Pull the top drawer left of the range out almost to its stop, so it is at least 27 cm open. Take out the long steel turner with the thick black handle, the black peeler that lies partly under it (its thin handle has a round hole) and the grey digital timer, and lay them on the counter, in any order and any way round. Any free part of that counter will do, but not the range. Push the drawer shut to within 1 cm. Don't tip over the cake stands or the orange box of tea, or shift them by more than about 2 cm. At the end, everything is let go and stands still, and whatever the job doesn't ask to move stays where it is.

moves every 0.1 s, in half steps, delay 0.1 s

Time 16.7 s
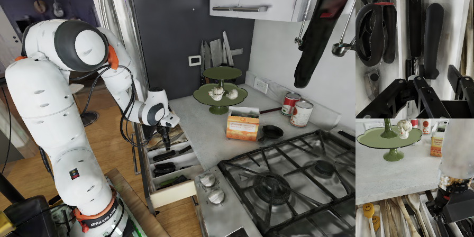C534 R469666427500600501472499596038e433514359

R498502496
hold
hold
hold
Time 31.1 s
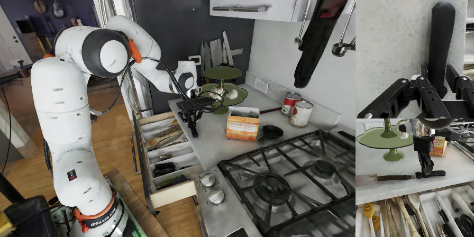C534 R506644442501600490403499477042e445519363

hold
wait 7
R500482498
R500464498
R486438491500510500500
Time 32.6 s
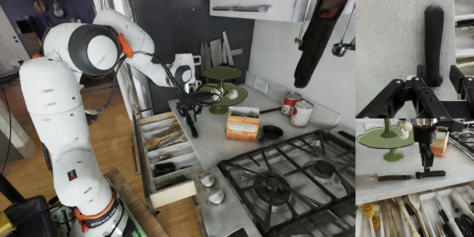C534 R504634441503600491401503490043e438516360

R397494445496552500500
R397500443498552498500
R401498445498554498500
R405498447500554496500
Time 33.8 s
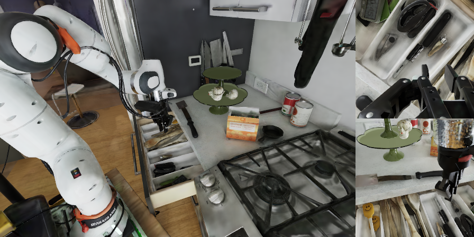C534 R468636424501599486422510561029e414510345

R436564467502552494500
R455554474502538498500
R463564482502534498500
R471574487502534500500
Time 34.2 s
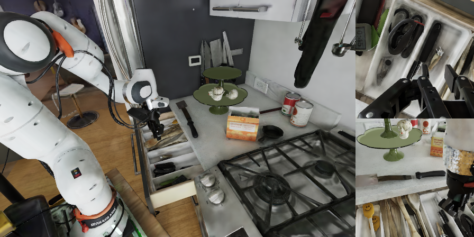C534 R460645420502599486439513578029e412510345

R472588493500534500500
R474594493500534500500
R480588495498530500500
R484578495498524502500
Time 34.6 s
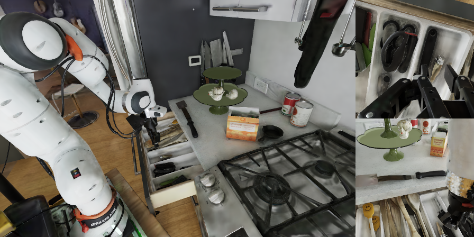C534 R456655419502599486452513587029e415511349

R488564497498520502500
R490552499498516502500
R492538500500512502500
R492530500500510502500
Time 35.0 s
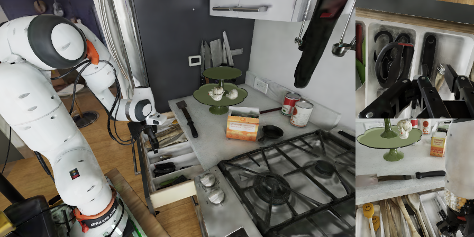C534 R454664418501599486461514591029e422512355

R494526500500508500500
R496526498498508500500
R494526496498508500500
R494526496500508502500
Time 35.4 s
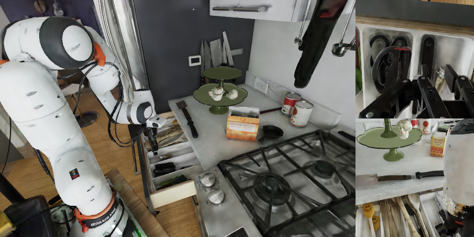C534 R453666418501599486464514592029e425513357

R494526498500508502500
R496520496500506502500
R498514496
R500510496
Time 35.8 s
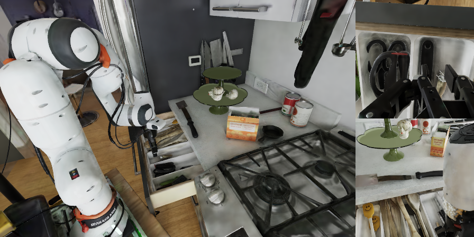C534 R452669418500599486468514594029e427513358

R502508498
R502506498
R502506498
R500506498
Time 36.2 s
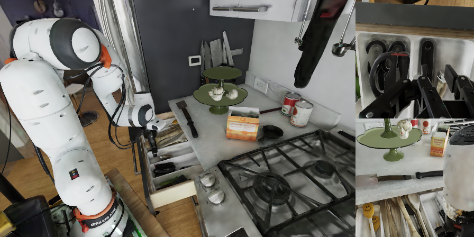C534 R453669418500599486468514594029e428514359

R498504498
hold
hold
hold
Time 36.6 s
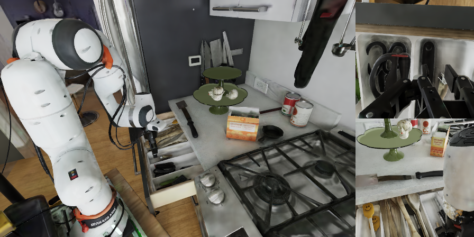C534 R453670417499599486468514594029e429514359

hold
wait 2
R502510500
R502522500
R502536498
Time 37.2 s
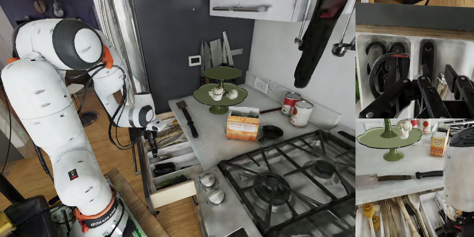C534 R453671418500599486468514594029e430514360

R500546498500504502500
R504546494
R508544492
R510540492
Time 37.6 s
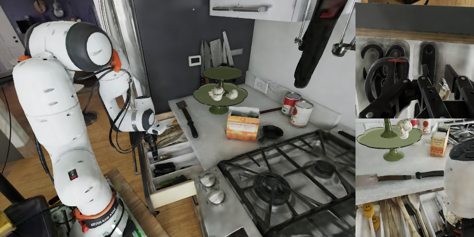C534 R452675417500599486468513594029e434516362

R510534494
R508526498
R506522500
R504522500
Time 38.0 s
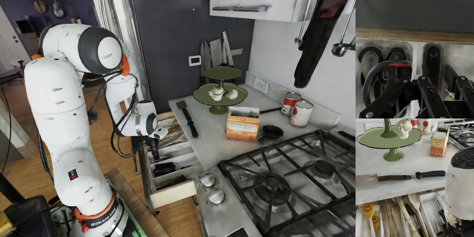C534 R453680416499599487469512594029e439518364

R504520500
R504522500
R504524500
R504522500
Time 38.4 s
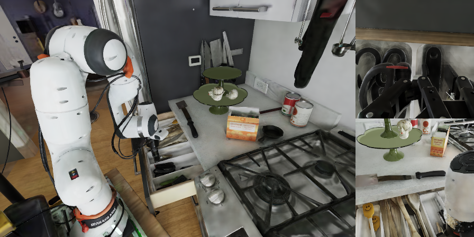C534 R453682416499599487469512594029e441519366

R504518500
R504512500
R506508500
R506506500
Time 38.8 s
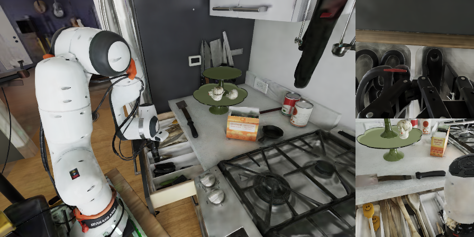C534 R453684415499599486469512594029e443520367

R506506500
R504504500
R502504498
hold
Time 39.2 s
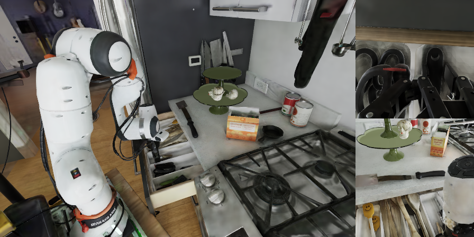C534 R454684416499599486469513594029e443521368

hold
hold
hold
R500498498498500500471
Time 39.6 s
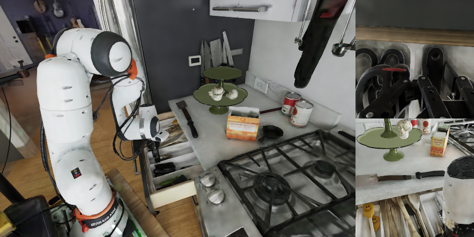C534 R454685416499599486469513594029e443521368

R500498498498500500471
R500498498498500500474
R500498498498500500476
R500498498498500500476
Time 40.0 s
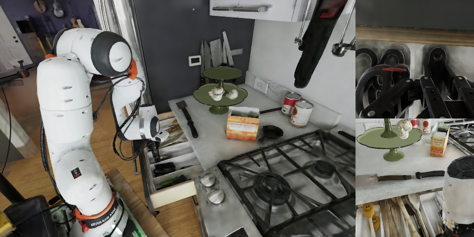C534 R454685416499599486469513594024e443521368

R500498498498500500476
hold
hold
hold
hold
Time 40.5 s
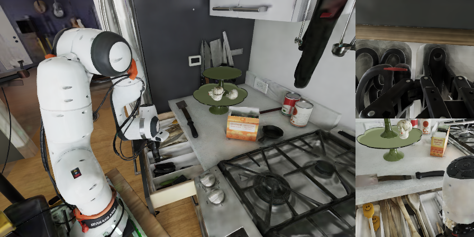C534 R454685415499599485469514594024e443521368

R500488500
R500478500
R502464498
R506450496
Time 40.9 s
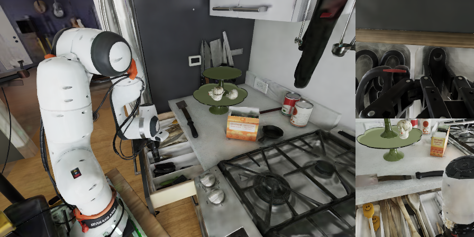C534 R453684416498599484470514594024e442520367

R508426498
R508406496502496496490
R508406492502494496490
R507412488502494494490
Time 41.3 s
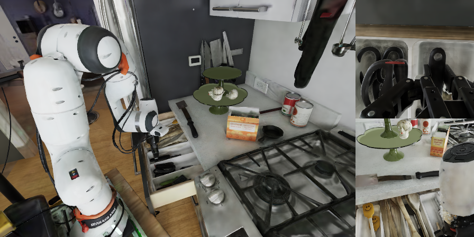C534 R453676417496599484471514595024e436517364

R509440484502494494490
R509464482502496494490
R507482484
R505490486
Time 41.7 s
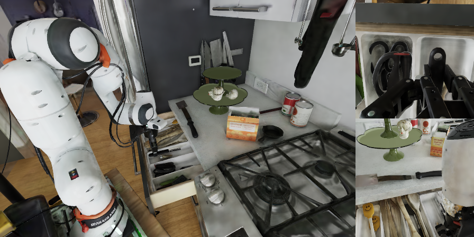C534 R453668417499599484470515594024e427513358

R505492490
R506492492
R508492494
R506494496
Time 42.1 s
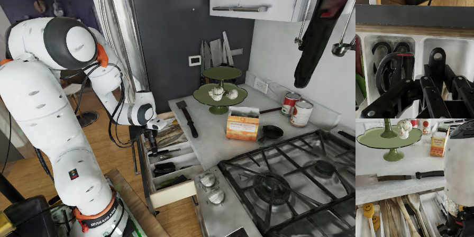C534 R453667416499599484469515594024e426513357

R504496498
hold
hold
hold
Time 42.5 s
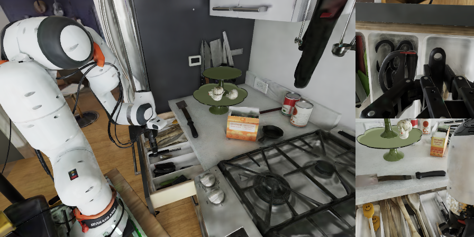C534 R454667415500599484469515594024e424512356

R500502504
R500502504
R500502504
R500502504
R500502504
R500504502
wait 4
R502486494
R503470490502500502490
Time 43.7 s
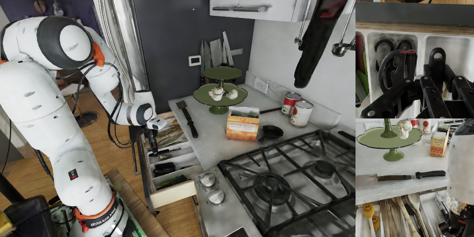C534 R454667416500599485469514594024e424512355

R511432475
R518396461502502500490
R529366444
R533346436502502496490
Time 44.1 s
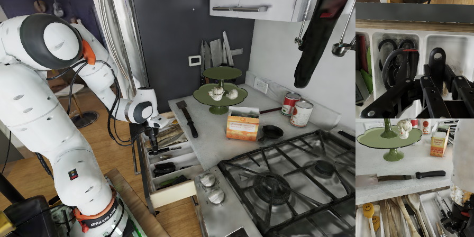C534 R456658413496599487470511595024e416511349

R549356429504502494490
R564372423504504496490
R572410426
R577444432500504500490
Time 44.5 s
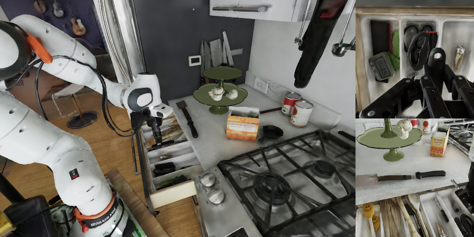C534 R465642406498599489472510595024e403511337

R579468438498504502490
R583480440494504502490
R585482446494504502490
R590482451494504502490
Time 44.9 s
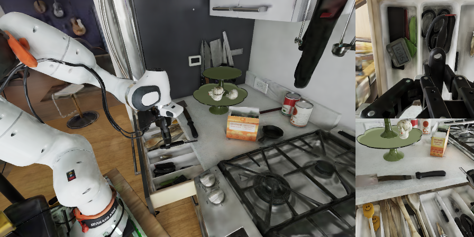C534 R477637397499600491474508596024e400511334

R592484457494504502490
R594484459494504504490
R596486459494504504490
R600490461494504504490
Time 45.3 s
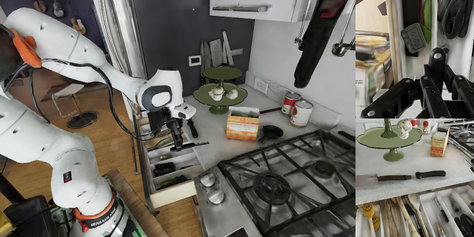C534 R489635391499600491476509597024e405511337

R602492463494504504490
R602494465494504504490
R605502473494502504490
R607510481494502502490
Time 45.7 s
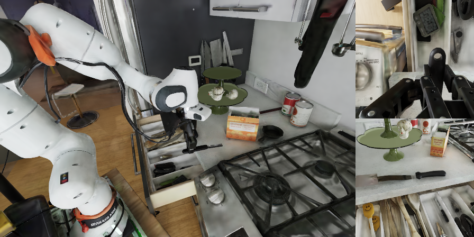C534 R503634385498600491479508597024e413510340

R604516489
R582516496
R572522500
R562524501
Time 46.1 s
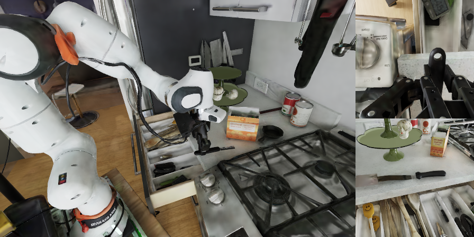C534 R514636383497600490480509598024e424510343

R558524501
R554522499
R548518498
R538510496
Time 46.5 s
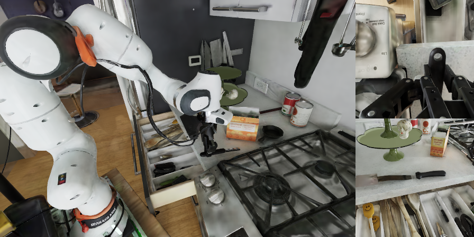C534 R521640384497599490480509598024e431511346

R528510497
R522512495
R518514495
R518516495
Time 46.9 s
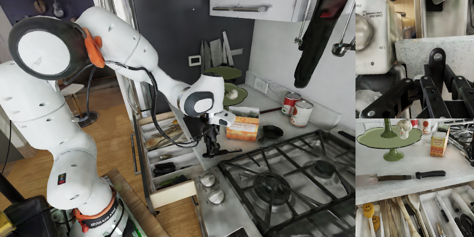C534 R522642384497599490480509598024e434512346

R516518493
R516514493
R516508493
R514502493
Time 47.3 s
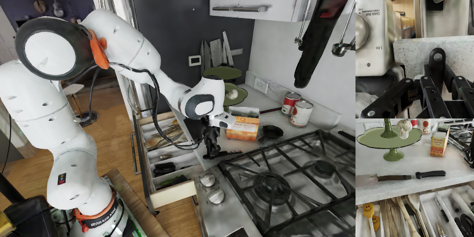C534 R523645385496599490479509597024e436513347

R514498493
R514498493
R514498493
R512498495
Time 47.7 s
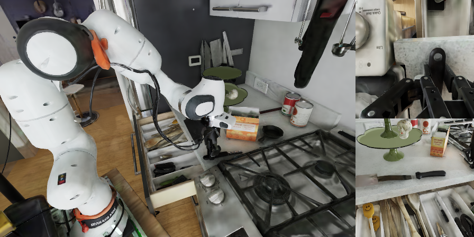C534 R523645384497599490478510597024e437513347

R508500498
R504500502
hold
R498500504
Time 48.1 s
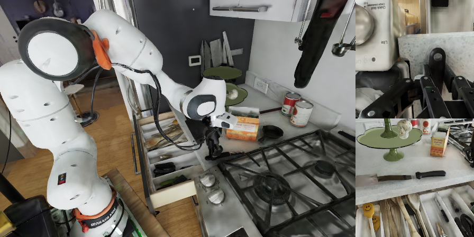C534 R525645383498599489479511597024e437513347

R496500502
hold
R498498498
R498498496
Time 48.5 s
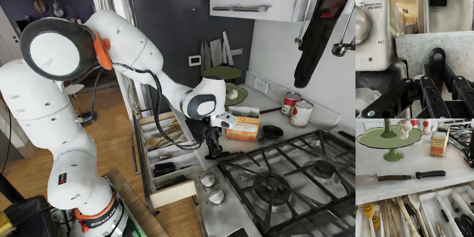C534 R525645384498599489479511597024e438513348

R498498498
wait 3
R496498498500500502518
R498498498500500502518
R498498500500500502518
R498498500502500500511
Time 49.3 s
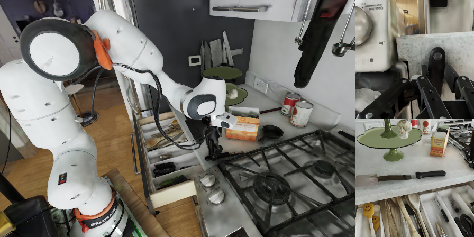C534 R525645384497599488480511597036e438513348

hold
hold
hold
hold
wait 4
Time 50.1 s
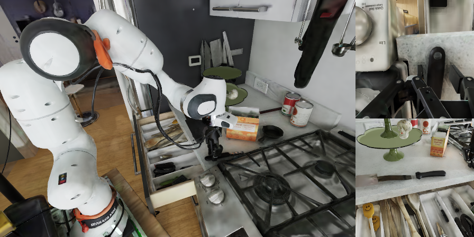C534 R525645384497599489480511597042e438513347

R498482500
R500464498
R492440498500506496500
R480420495498514494500
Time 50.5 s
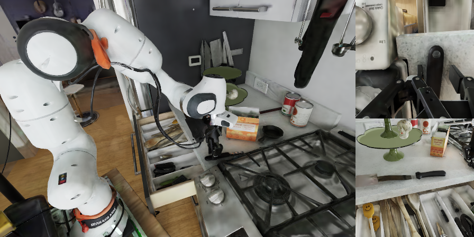C534 R525643384498599490480510598042e436513347

R464432496497526488500
R450452495497538484500
R436478495495544480500
R432494493495548478500
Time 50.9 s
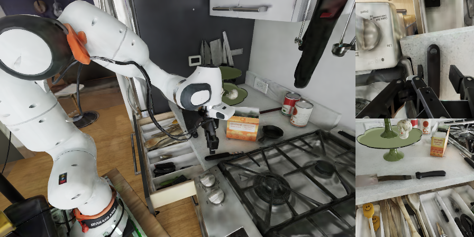C534 R522634384501599490492510599042e427511344

R438500493493548474500
R444502493495548472500
R448500493495548472513
R452500492495548470513
